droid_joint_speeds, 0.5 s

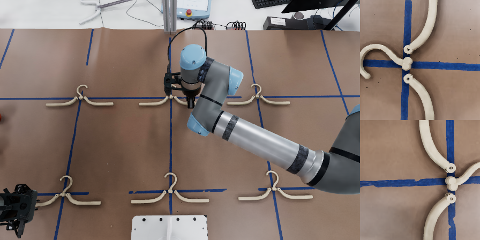R joints 38 -38 67 -83 113 -27, 566 -98 26, -1 -6 -100, 100 -5 0, 25. L joints -9 -64 -118 -133 -96 4, 172 478 27, 0 0 -100, -100 -2 0, 25. Camera 190 -22 798, 36 -3 -93, -3 -100 2

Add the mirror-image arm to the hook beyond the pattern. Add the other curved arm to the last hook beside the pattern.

[0.12, -0.14, 0.37, -0.28, 0.06, -0.11, 0.72, -0.10, 0.34, -0.20, -0.13, -0.07, 0.08, 0.72]
